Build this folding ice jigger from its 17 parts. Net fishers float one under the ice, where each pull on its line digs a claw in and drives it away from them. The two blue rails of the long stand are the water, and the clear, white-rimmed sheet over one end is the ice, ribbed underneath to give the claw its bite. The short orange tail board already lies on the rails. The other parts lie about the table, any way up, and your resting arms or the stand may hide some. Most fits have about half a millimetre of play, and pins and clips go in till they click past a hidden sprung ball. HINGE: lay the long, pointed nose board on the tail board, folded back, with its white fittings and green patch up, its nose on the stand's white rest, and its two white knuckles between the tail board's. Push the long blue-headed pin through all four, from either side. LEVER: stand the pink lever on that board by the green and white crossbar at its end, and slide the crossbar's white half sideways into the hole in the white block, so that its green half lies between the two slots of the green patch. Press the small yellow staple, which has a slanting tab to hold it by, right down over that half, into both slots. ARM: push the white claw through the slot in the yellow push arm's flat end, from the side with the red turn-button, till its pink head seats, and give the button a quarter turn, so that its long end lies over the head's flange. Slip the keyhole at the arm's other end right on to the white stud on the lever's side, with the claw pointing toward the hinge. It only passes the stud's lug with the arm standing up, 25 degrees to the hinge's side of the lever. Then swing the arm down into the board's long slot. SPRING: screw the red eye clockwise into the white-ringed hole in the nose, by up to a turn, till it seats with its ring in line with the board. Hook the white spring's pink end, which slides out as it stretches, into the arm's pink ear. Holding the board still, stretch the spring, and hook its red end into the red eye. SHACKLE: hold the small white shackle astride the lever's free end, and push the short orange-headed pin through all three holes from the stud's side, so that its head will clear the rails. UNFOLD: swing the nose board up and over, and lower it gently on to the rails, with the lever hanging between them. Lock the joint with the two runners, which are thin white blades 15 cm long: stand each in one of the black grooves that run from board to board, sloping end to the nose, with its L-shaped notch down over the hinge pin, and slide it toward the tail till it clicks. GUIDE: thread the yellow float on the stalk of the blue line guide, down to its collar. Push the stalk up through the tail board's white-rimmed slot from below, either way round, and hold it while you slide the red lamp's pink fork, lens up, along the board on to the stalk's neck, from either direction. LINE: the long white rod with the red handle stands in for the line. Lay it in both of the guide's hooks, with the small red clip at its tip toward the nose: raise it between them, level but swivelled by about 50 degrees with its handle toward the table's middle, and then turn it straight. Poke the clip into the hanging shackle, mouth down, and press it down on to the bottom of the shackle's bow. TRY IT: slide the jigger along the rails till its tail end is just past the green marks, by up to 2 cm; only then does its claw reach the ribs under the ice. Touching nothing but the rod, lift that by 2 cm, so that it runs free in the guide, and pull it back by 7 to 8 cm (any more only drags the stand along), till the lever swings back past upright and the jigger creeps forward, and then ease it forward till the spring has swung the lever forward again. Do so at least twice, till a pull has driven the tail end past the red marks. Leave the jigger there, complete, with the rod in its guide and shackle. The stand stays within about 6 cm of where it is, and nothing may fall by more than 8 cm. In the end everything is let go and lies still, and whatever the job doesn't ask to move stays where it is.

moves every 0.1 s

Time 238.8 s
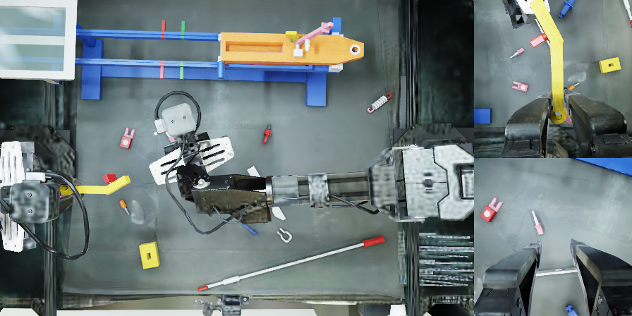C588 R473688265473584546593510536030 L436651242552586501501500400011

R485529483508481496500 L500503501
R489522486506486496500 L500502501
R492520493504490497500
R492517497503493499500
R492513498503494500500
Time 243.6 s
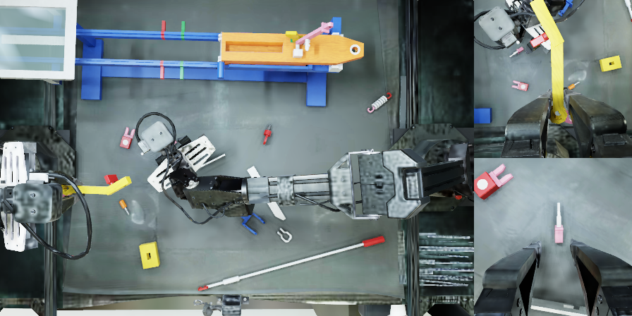C588 R463710264466582545581501559030 L436651242551586501501501400011

R498507508
R498507506
R498507506
R498508507
R498505506
R499503504
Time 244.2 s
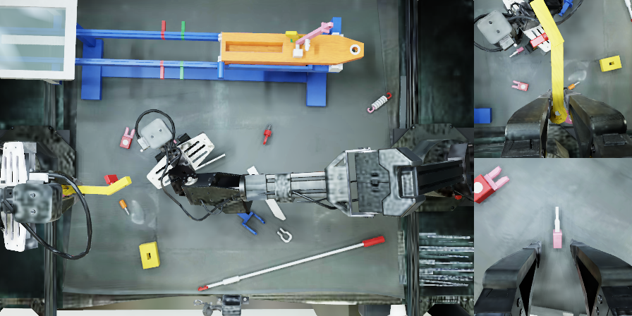C588 R463712266466582546581501559030 L436651242551586501501501400011

hold
R500502499
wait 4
R500500499
R500501499
R499501499
R500503499
R500503499
R500502499
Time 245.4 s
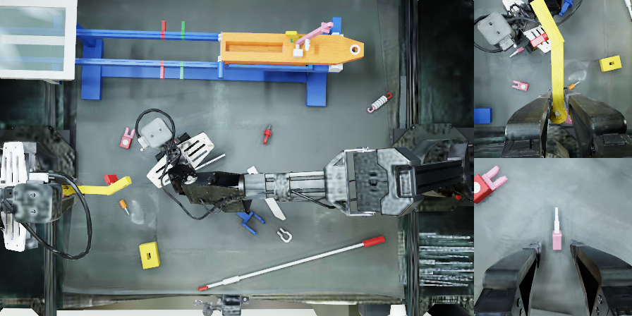C588 R463713266466582545581501559030 L436651242551586501501501400011

R500501500
R501504500
R501504500
R501504501
R501503500
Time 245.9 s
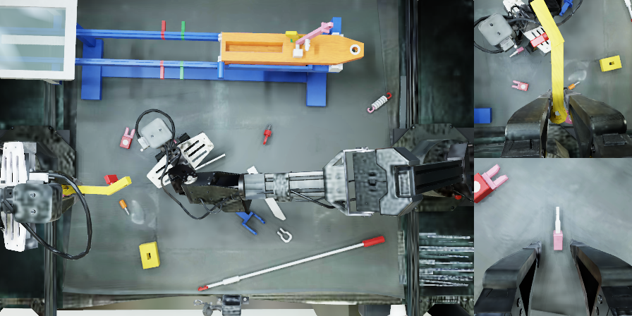C588 R462713266466582545581501559030 L436651242551586501501501400011

R501502500
R501502500
R501502500
R502502501
hold
hold
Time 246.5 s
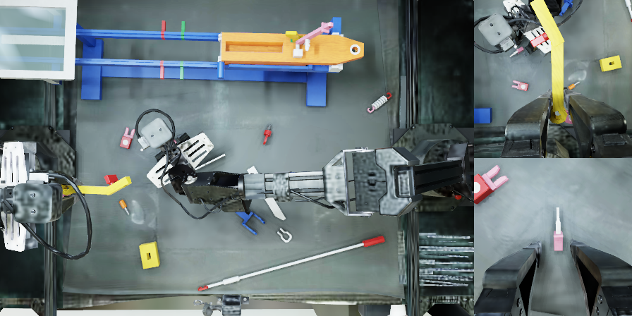C588 R462714266466582546581501559030 L436651242551586501501501400011

hold
R502502500
R502502500
hold
hold
R500500500
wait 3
R500500500500500500470
R500500500500500500470
R500500500500500500484
R500500500500500500494
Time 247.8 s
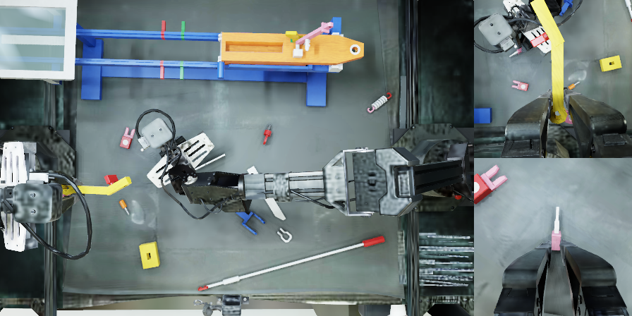C588 R462714266466582546581501559007 L436651242551586501501501400011

R500499500500500500494
R499498500500500501494
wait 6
R505486498501498499494
R511472497502496498494
R512462497503496498494
R519462492506491498494
R528470487509486495494
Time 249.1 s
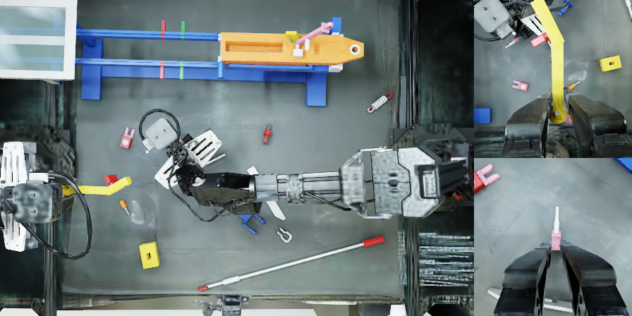C588 R470706267468582548577492564007 L436651242551586501501501400011

R521479486507489497494
R520481486508488496494
R523480487510485495494
R526477487511483493494
R526477484512482493494
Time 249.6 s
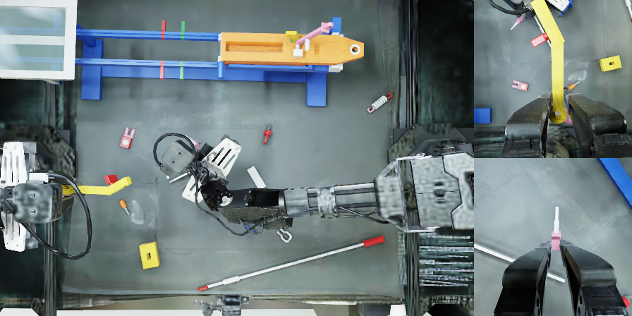C588 R481700262466578553560475576007 L436651242551586501501501400011

R526478485512482493494
R525479485512482492494
R524479486512483492494
R523480486513483492494
R520481486512485493494 L507502488505504499490
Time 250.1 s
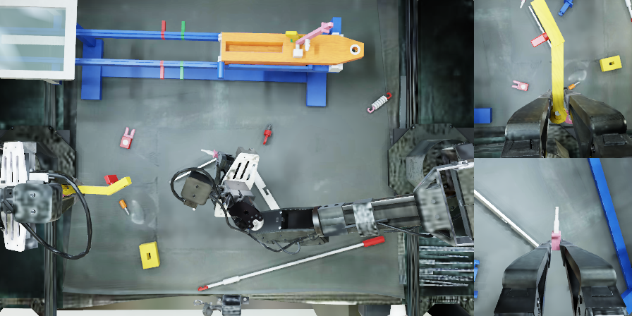C588 R492693257462573557533453582007 L437652242551586502501501400011

R517482488511486494494 L515504475510507499490
R513486491509489495494 L516506469511510499490
R515486489510488494494 L521504470514512498490
R516484488511486493494 L525503473515512498490
R517482485513484493494 L528504474517514499490
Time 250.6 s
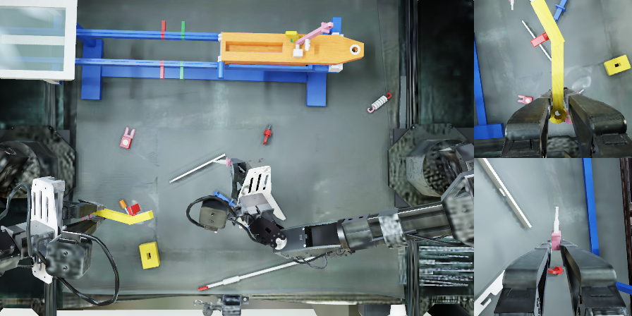C588 R499687253458568560511438577007 L445656231551585512486522403011

R516481486513484493494 L528503475516515498490
R516482486514484492494 L528502479516516498490
R515483488514485492494 L528502482516516498490
R514484487514485492494 L527501486516516498490
R513484487515485492494 L527502489516516499490
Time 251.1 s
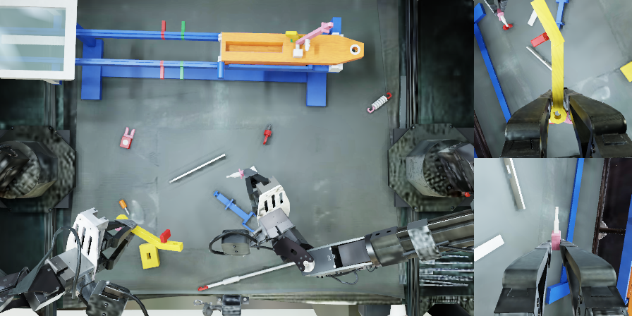C588 R506681248452561563484423562007 L457661224554581522464546419011

R512483487515485492494 L527501492515516499490
R510483486515485492494 L527501494514516499490
R509483487515486493494 L527499498514515499490
R508483486515486493494 L527499503514515499490
R507484485516486493494 L527499507514515499490
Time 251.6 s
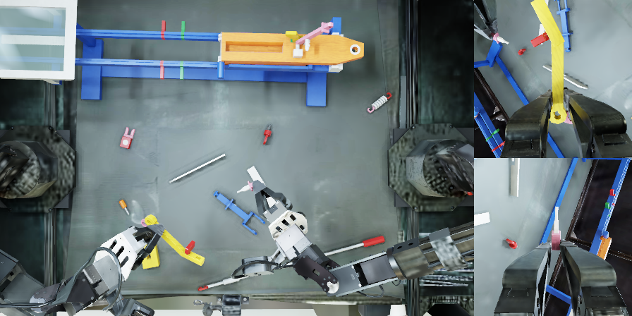C588 R510674243445552565462415536007 L469664223558577527444562445011

R506484486516486493494 L528499509514515499490
R505484486516486492494 L527499513513514500490
R504484486516486493494 L527499516513515500490
R502485487516487494494 L530498520511513499490
R501485488515489494494 L532498524509511499490
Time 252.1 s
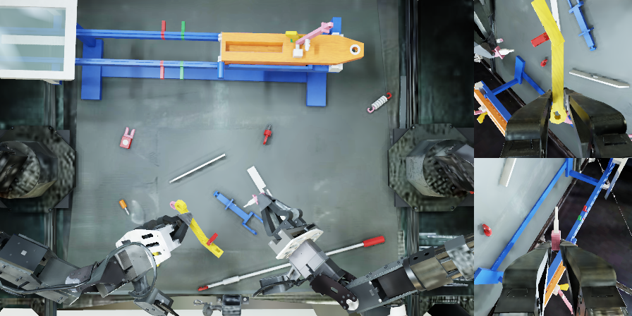C588 R512667238437544564447415506007 L481667229562572529432569475011

R500489490511492496494 L525497521506507499490
R499488490512491496494 L514495511502503498490
R498485488515489495494 L506492502
R497483486517488494494 L503491498
R495483485518487494494 L502491499
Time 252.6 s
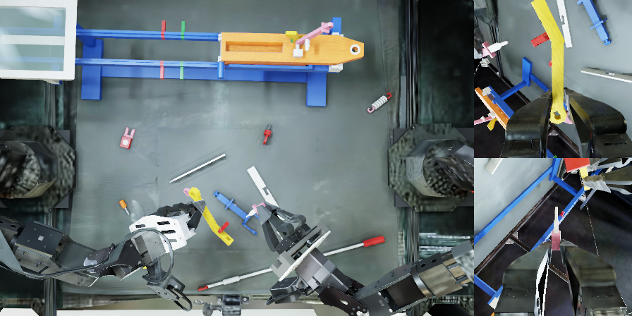C588 R511661233430536562441422478007 L485669234563572529430569481011

R492483485518488495494 L502490498
R489483486517489496494 L501491499
R491488489511492498494 L500492499
R490494488507495499494 L500493500
R489497487505496500494 L500496499
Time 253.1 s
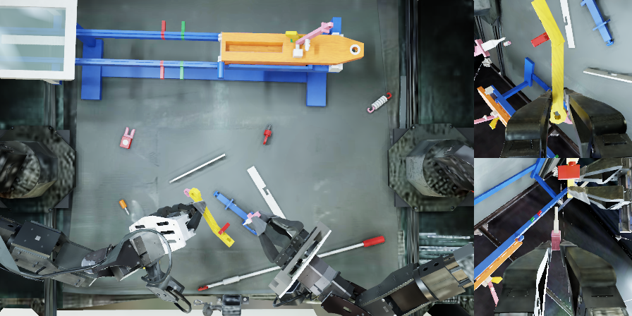C588 R508657230425529560440432457007 L486667234564571529431570481011

R488500487505497499494 L500497499
R489501488505497499494
R490501489504497500494
R490501488503497500494
R489502489503497499494
